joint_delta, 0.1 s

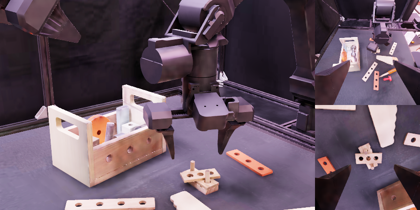R joints 6 112 85 -63 0 -65, -5 -111 70, 0 0 -100, 40 92 0, 86. L joints 1 69 74 -43 0 1, 28 122 303, 6 -79 -62, -100 -7 -1, 86. Camera -483 320 389, 76 -55 -34, -58 -81 0

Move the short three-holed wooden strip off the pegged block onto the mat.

R501509503496500485500
